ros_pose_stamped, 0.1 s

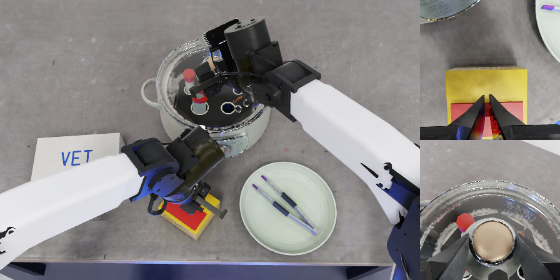R 460 19 184, 63 43 -64, 56 -83 0, 45. L 234 54 80, 21 -13 -97, -54 -84 0, 4. Camera -1 5 754, 47 2 -88, 4 -100 0
right_pose: {position: {x: 0.4600, y: 0.0190, z: 0.1844}, orientation: {x: -0.866, y: -0.268, z: -0.404, w: 0.124}}
right_gripper: {position: 0.0453}
left_pose: {position: {x: 0.2344, y: 0.0542, z: 0.0805}, orientation: {x: 0.951, y: -0.281, z: 0.121, w: 0.034}}
left_gripper: {position: 0.0038}

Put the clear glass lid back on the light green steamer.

right_pose: {position: {x: 0.4589, y: 0.0189, z: 0.1824}, orientation: {x: -0.868, y: -0.268, z: -0.400, w: 0.123}}
right_gripper: {position: 0.0000}
left_pose: {position: {x: 0.2351, y: 0.0530, z: 0.0821}, orientation: {x: 0.951, y: -0.281, z: 0.123, w: 0.037}}
left_gripper: {position: 0.0032}
